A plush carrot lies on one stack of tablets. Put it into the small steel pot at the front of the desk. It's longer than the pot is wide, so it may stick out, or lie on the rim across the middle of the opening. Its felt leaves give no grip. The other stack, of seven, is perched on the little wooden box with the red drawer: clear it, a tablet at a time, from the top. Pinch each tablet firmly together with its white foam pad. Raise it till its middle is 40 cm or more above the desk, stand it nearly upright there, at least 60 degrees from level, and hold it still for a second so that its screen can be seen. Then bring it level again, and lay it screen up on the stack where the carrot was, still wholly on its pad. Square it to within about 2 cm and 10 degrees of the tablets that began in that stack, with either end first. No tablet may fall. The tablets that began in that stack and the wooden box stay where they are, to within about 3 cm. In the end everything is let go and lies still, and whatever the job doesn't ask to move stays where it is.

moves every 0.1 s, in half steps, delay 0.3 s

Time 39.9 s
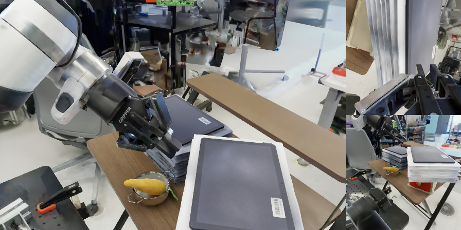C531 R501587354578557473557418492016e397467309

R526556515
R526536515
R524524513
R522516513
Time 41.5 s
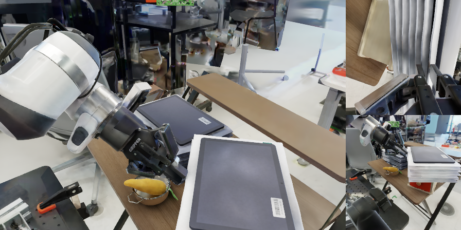C531 R504601356578557473557418491016e408470320

R496496499
R496496499
R496496499
R496496499
R498496498
R498496498
R498498496
R496498497
R496500497
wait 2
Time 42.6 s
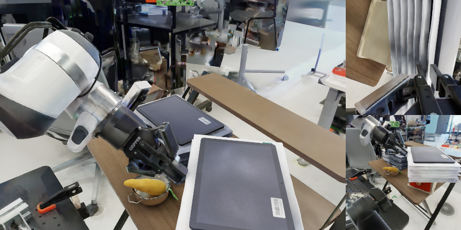C531 R504601356578557474557418491016e408470319

hold
hold
hold
R504496499
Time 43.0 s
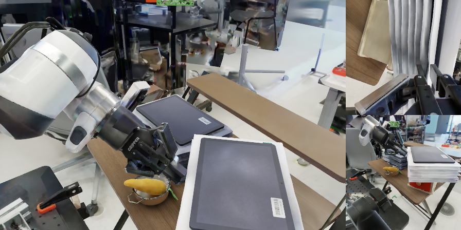C531 R504601355578557474557418491016e407470319

R506494499
R510494499
R514496498
R516498500
R518500500
R519500504
R521500505
R521502507
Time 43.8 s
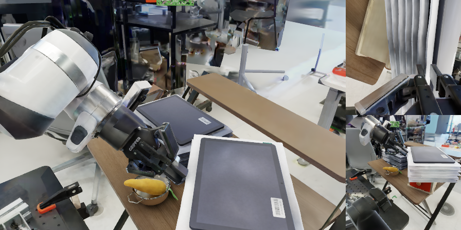C531 R505600354578557473556418491016e407470319

R521506507
R519508506
R519510506
R519510506
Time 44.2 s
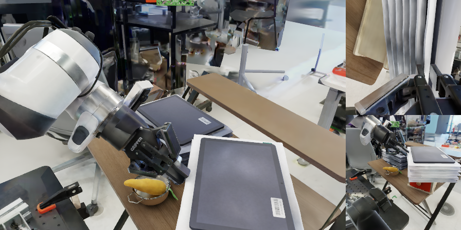C531 R506600354578556473556418491016e407470318

R519510508
R519510508
R519510508
R519512508
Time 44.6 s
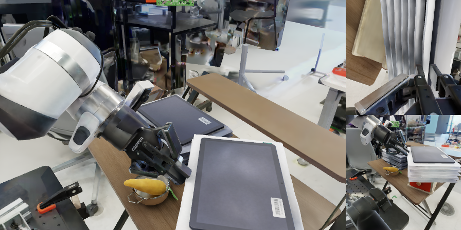C531 R506599354578556473556418491016e408470319

R519512508
R515512506
R511510507
R507506505
R502504504
R500504502
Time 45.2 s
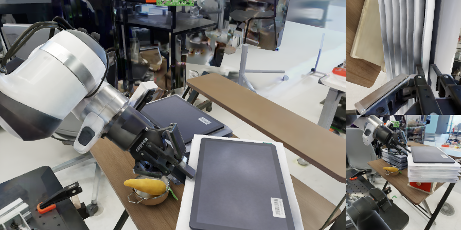C531 R508600354578557473557418491016e409470319

R500504502
R500504502
R500502502500500500484
R500502502500500500484
R502498502500500500487
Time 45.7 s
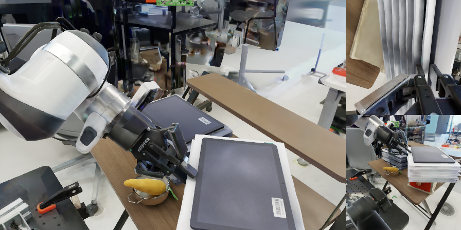C531 R509600354578557473557418491016e410470320

R502492502500500498493
R488488502498500488493
R476484503497500476493
R458482505495500458493
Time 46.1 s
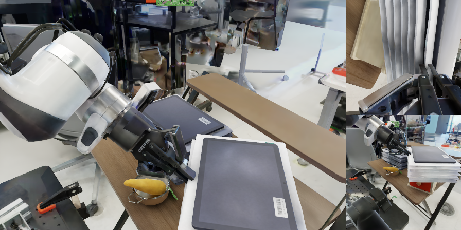C531 R509601354578557473557418491007e410471321

R443482509491500445493
R431484511490500437493
R429486511492498435494
R435488508492498438495
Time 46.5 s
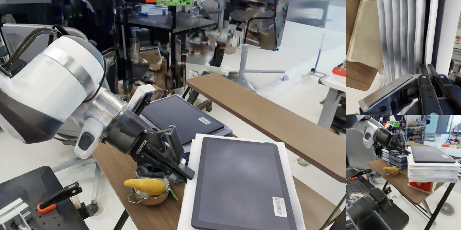C531 R507601355584546472546411493006e411472325

R440492504493498444495
R454496500497500460496
R461498495499502474496
R471498494500504486497
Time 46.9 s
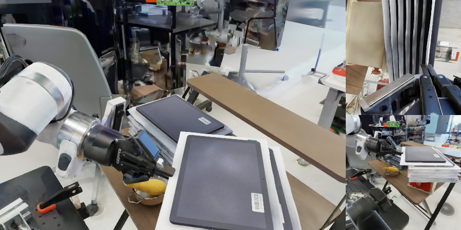C531 R498601357594518472519402498003e413477336

R475496493501504492497
R477494493501504494497
R477492493501504496497
R477492493501504496497
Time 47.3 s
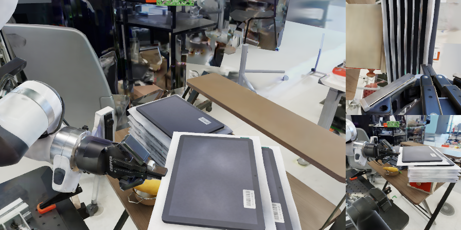C531 R496602358596509473509400500003e415481344

R477492493501504496497
R479494493
R485496492
R491496491
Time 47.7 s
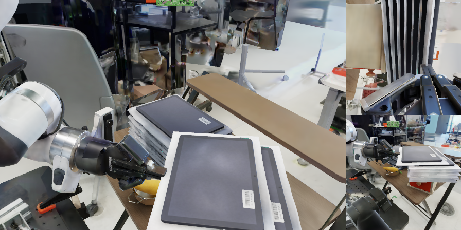C531 R495601358596508472508400500003e414482344

R497496490
R499496492
R501496492
R501496492
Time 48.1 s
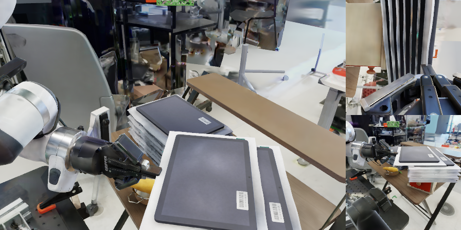C531 R493601358596507471507400499002e414482345

R501496494
R501496494
R501496496
R501496496
R502496498
R504496498
R504496499
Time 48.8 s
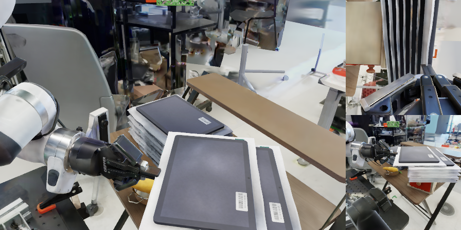C531 R493601357596507471507400499002e414482345

R504496499
R504498499
R506494499500502500540
R506492499500502500540
R512494500500500500538
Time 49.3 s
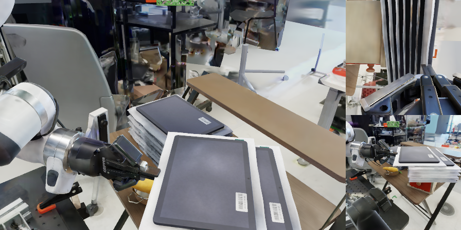C531 R493601357596507471507400499002e414482345

R515498504500498502529
R527504505500498502520
R539508507498496502510
R548508510
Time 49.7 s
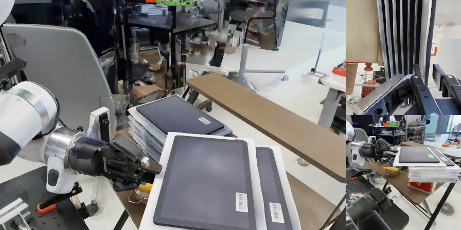C531 R494600355595506469506400499033e414481344

R554506515498494502500
R545506521498492502500
R536506526499492504500
R524508527499492504500
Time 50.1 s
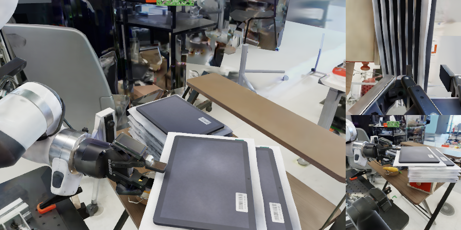C531 R498599352594506468506400498044e415481343

R518506530496492502500
R516504530496492502500
R516504528496492502500
R516504528496492502493
